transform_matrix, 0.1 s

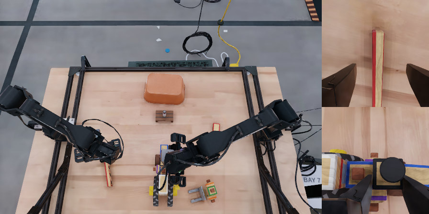R -147 -16 172, 2 52 -85, 100 -3 0, 31. L -100 253 76, 0 -1 -100, 24 -97 1, 53. Camera -298 -4 1021, 41 1 -91, 0 -100 -1
right matrix: 0.027 0.999 0.021 -0.147 0.854 -0.034 0.519 -0.016 0.519 0.004 -0.855 0.172; gripper: 0.031
left matrix: 0.972 0.236 0.001 -0.100 0.236 -0.972 -0.010 0.253 -0.002 0.010 -1.000 0.076; gripper: 0.053

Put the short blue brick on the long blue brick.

right matrix: 0.031 0.999 0.015 -0.147 0.852 -0.034 0.522 -0.017 0.523 -0.004 -0.853 0.169; gripper: 0.000
left matrix: 0.972 0.236 0.000 -0.100 0.236 -0.972 -0.011 0.253 -0.002 0.010 -1.000 0.076; gripper: 0.054
